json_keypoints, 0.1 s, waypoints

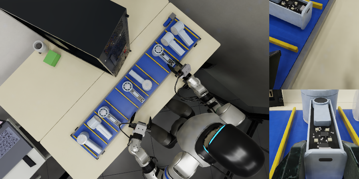R 314 -209 46, 100 2 -8, 2 -100 0, 29. L 227 123 68, 39 -78 -49, -90 -44 -1, 82. Camera 329 79 867, 4 -4 -100, -73 -69 0
{"right": {"points": [194.5, -211.7, 56.1, 313.5, -184.4, 45.9, 314.6, -233.6, 45.9]}, "left": {"points": [179.7, 216.6, 126.8, 181.2, 100.5, 67.5, 272.4, 145.6, 68.7]}}

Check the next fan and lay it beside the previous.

{"right": {"points": [189.8, -275.6, 119.4, 296.5, -228.0, 86.4, 308.4, -259.6, 99.4]}, "left": {"points": [179.8, 216.6, 126.8, 181.3, 100.6, 67.5, 272.5, 145.7, 68.8]}}
